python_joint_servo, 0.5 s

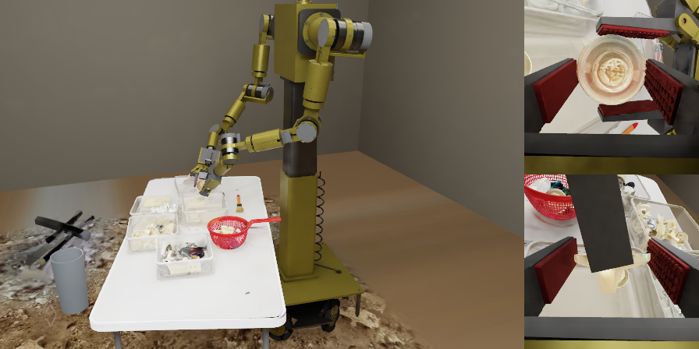R joints -84 93 -132 45 -76 25 -133, 443 13 150, 30 81 -50, 95 -21 23, 61. L joints -95 -98 118 -65 -51 45 14, 441 16 152, 21 -79 -58, -32 -61 72, 58. Torso joints 402. Base. Camera 668 1883 884, -24 -91 -34, -97 25 0
right.servo_j([-1.460, 1.617, -2.310, 0.783, -1.324, 0.442, -2.328])
right.gripper.move(0.061)
left.servo_j([-1.666, -1.717, 2.054, -1.133, -0.883, 0.780, 0.252])
left.gripper.move(0.058)
torso.move(0.402)
base.move(0.000, 0.000, 0.000)

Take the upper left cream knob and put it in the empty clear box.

right.servo_j([-1.460, 1.615, -2.311, 0.785, -1.324, 0.440, -2.326])
right.gripper.move(0.052)
left.servo_j([-1.668, -1.716, 2.054, -1.134, -0.882, 0.781, 0.254])
left.gripper.move(0.053)
base.move(0.000, 0.000, -0.001)
